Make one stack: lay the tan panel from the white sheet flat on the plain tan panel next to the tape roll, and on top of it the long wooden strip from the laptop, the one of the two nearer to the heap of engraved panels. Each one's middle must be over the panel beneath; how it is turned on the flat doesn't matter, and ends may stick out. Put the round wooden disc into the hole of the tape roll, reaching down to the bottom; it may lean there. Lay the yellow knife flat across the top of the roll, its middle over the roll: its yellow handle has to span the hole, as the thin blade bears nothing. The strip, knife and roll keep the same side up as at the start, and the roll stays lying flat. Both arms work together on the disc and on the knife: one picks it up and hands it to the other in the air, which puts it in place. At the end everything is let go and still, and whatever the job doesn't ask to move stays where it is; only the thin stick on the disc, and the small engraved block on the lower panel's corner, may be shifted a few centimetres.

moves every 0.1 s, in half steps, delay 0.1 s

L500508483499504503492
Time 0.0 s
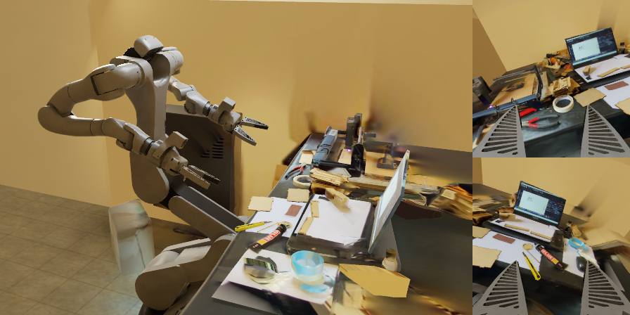C520 R482664632586540469480471407119e335623704 L527660753588536468457527414119e411600850

L499516466496506508492
L497532433495512515486
L496540406493518517491
L501540385492522518487
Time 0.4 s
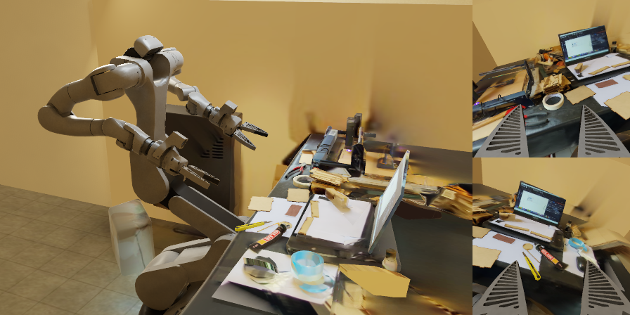C520 R482664632586540469480471407119e335623704 L525667741581543460449519416100e419608848

L505546377490524520491
L513538381494526519493
L515534388500526517500
L518524407512530515500
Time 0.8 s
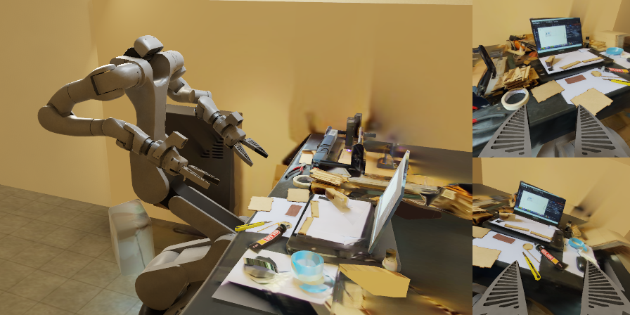C520 R482664632586540469480471407119e335623704 L523678720565553446434505425090e437621844

L522516424524534513500
L526506442532538508500
L531498451538540506500
L536490458539540503500e693460399
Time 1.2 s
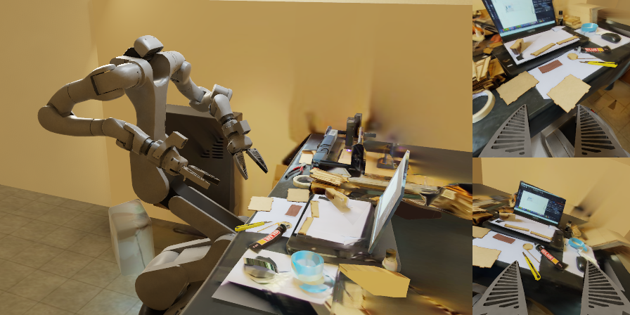C520 R482664632586540469480471407119e335623704 L520687706542571444417504444089e465628832

L536486453539540503500e694416395
L543486461541540502500e686372389
L548486462541540502500e671338378
L547484458542542504500e651308359
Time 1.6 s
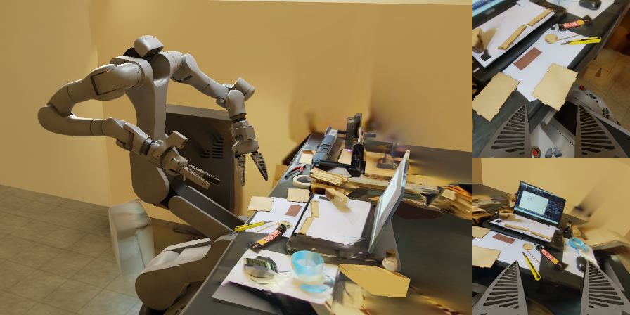C520 R482664632586540469480471407119e335623704 L518692697520588456404508472089e498614810

L544484457544542505500e624290337
L548482455546542503500e593288314
L552482454545542501500e555304298
L550484450536538500500e518348311
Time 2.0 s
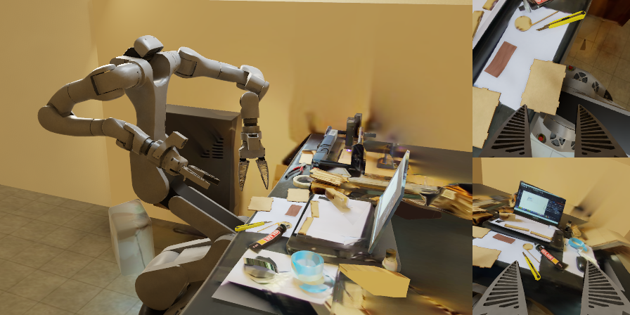C520 R482664632586540469480471407119e335623704 L517696692504596474400503496089e514591788

L534494447530532502500e488386322
L517512447522522503500e477430353
L512516445511514500500e473464389
L504518458502508499500
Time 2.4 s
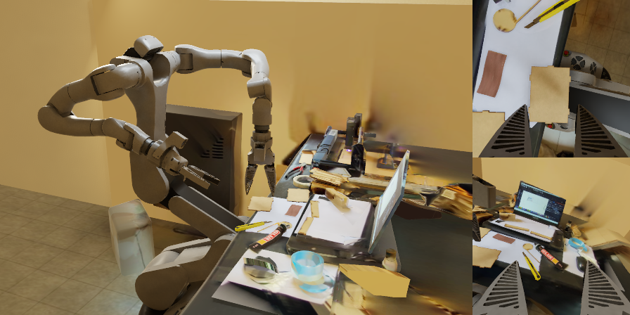C520 R482664632586540469480471407119e335623704 L522698685498600493401499514089e515573759

L503514471
L500510487
L498506494e493490487
Le494488489
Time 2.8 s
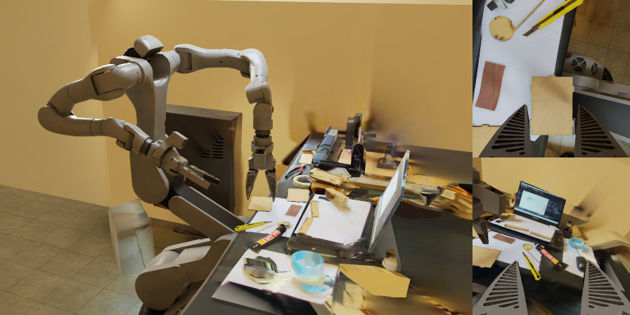C520 R482664632586540469480471407119e335623704 L522701681498600493401499516089e513572752

L506494492
L502496495
hold
hold
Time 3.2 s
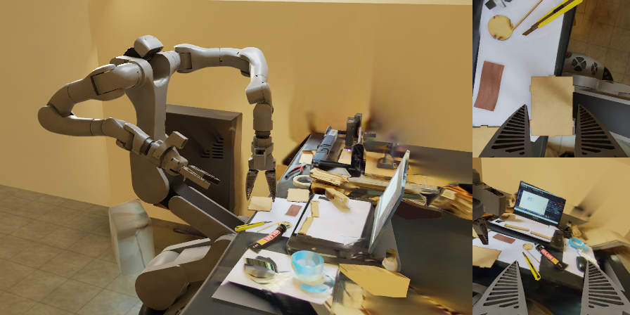C520 R482664632586540469480471407119e335623704 L522701681498600493401500516089e512571751

L501504496
L500506494
L499508496
L498510501e489482481
L499514503e488480479
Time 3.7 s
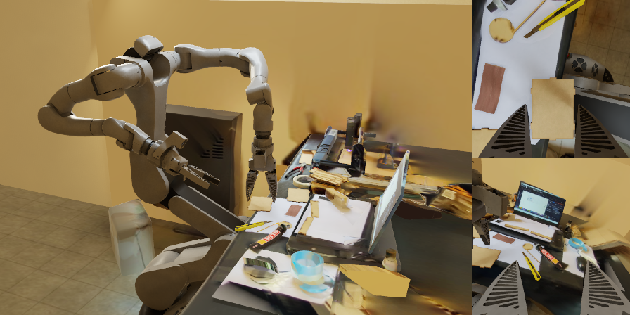C520 R482664632586540469480471407119e335623704 L522703680498600493401499516089e512571750

L509496488
L502498495
L500502500
L501504502
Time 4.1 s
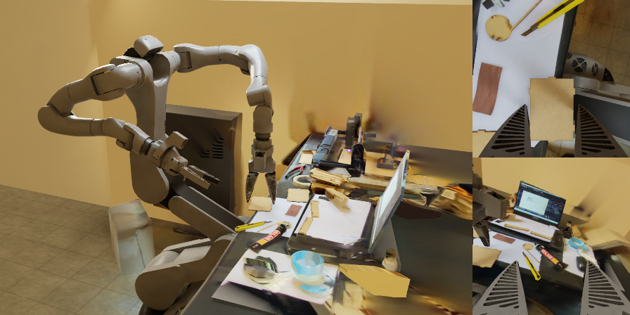C520 R482664632586540469480471407119e335623704 L522703679498600493401500516089e511568748

L501506502e491488486
L501506502e490484484
L506498492
L502500495
L500504500
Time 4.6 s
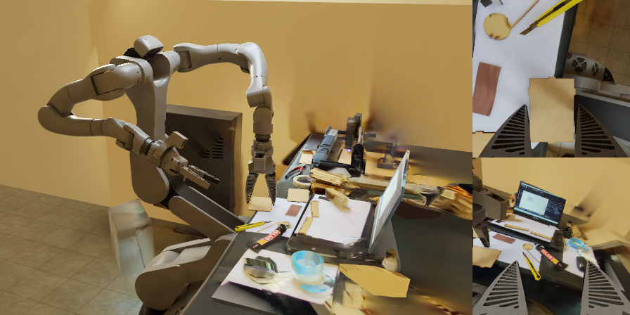C520 R482664632586540469480471407119e335623704 L522704679498600493401499516089e510566746

L501506502
L501506502
L499506503e494494489
L499506503e493494487
L500500500
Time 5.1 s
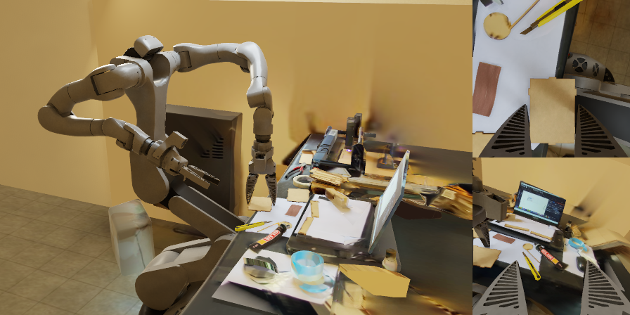C520 R482664632586540469480471407119e335623704 L523705679498600493401500516089e509566746

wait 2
L498500501
L499498503
hold
L499498503500500500479
L498498501500500500479
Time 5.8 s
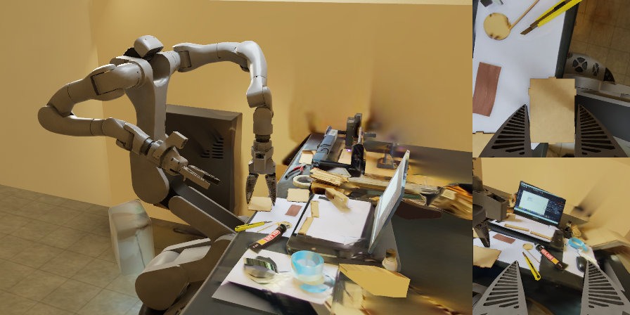C520 R482664632586540469480471407119e335623704 L522705680498600493401500516081e509565745

L500498500500500500488
L501498502500500500489
L501498502500500500489
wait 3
L501492502
L503482501
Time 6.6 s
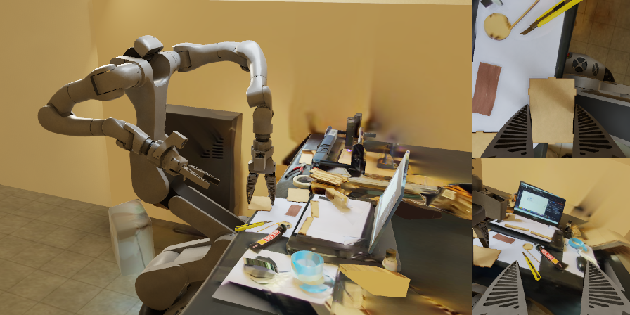C520 R482664632586540469480471407119e335623704 L523704680499600493401500516080e509564746

L521470512
L540464524
L581468543499496498490
L604472552
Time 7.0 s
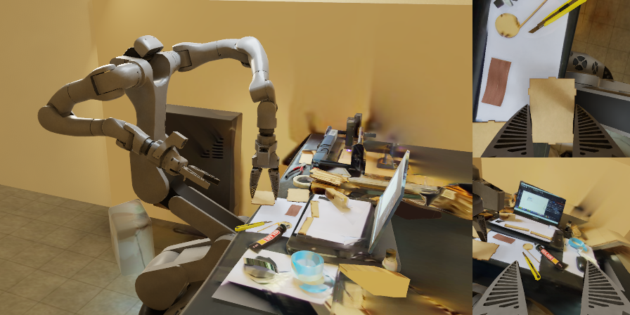C520 R482664632586540469480471407119e335623704 L528699683498600493401499516080e509561748

L616482556499496498490
L615490555
L595508545499496498490e514526521
L573520533e514536516
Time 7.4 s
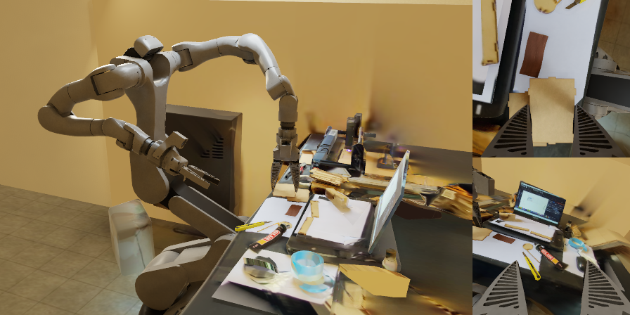C520 R482664632586540469480471407119e335623704 L549696694499600493401500514080e511560753

L537536525
L520538514
L506528506
L501518504
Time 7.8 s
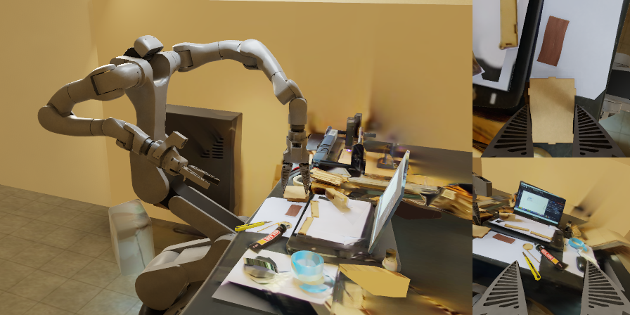C520 R482664632586540469480471407119e335623704 L557701698499600492401500512080e513566755

L501508502
L503504501
L503504501
L503504503
L505502502
L503502501
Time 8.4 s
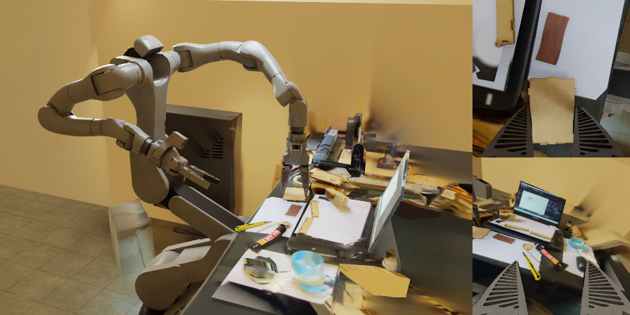C520 R482664632586540469480471407119e335623704 L557703699499600493401500513080e513567754

hold
hold
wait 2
L500500500500500500515
L500498500500500500515
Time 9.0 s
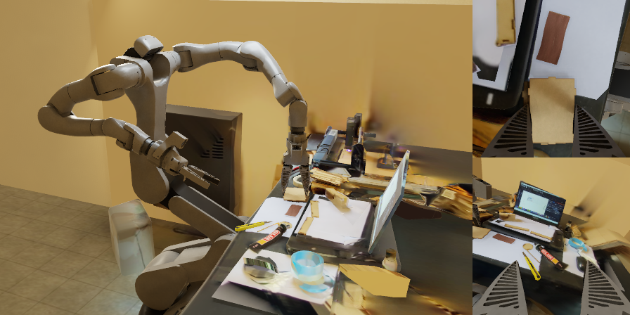C520 R482664632586540469480471407119e335623704 L557703699499600493401500513082e513567754

L500488500500500500511
L500478500
L504458494498500501493
L506444492494498502493
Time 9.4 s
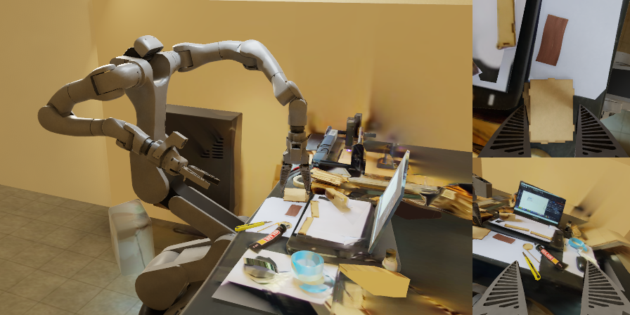C520 R482664632586540469480471407119e335623704 L557701698499600492401500514091e513566755

L513442466482498502481
L517446441472498504486
L523460409458498507479
L529470390446496509486
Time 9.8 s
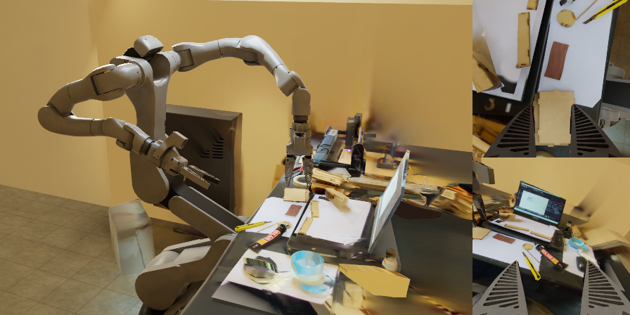C520 R482664632586540469480471407119e335623704 L560689686497596474401501514062e514565761

L532484387442496510483e521576548
L534490386444496509491e517594530
L525516410455496510495
L519528421463498509500
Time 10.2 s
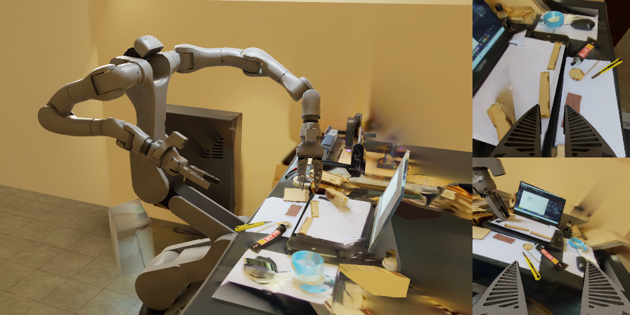C520 R482664632586540469480471407119e335623704 L567684664494581442401501512044e516575766

L509532435476500504500
L503536450486500503500
L499528468493500505500
L497522480
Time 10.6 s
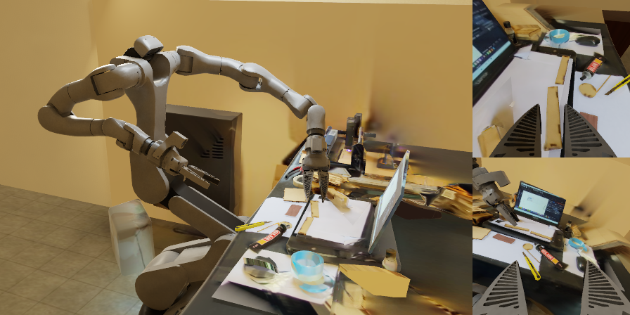C520 R482664632586540469480471407119e335623704 L570690653492571430401500511044e515589758

L496510489
L496502495
hold
hold
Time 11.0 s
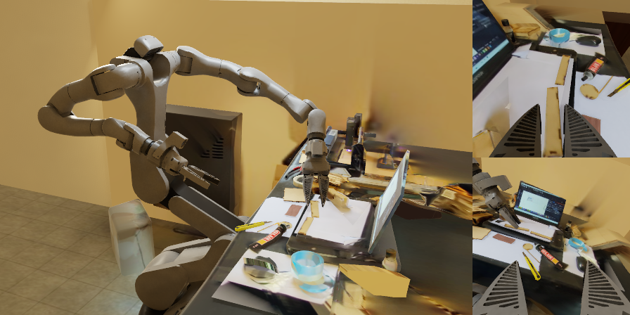C520 R482664632586540469480471407119e335623704 L570692651492571430401499511044e513592753

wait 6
L499504498
L498506494500502500500
L498508494
L498510494
L499512498
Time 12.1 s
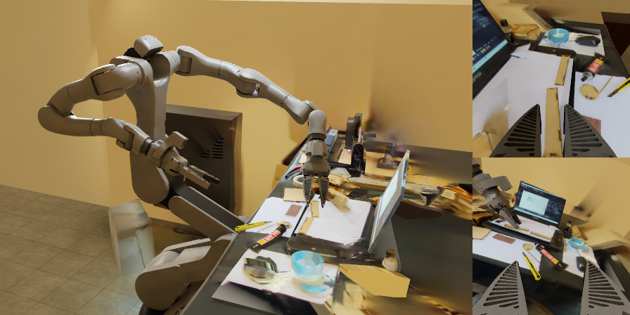C520 R482664632586540469480471407119e335623704 L570693651491571430401499512044e512593751

L499508498
L499504498
L499504498
L500504500
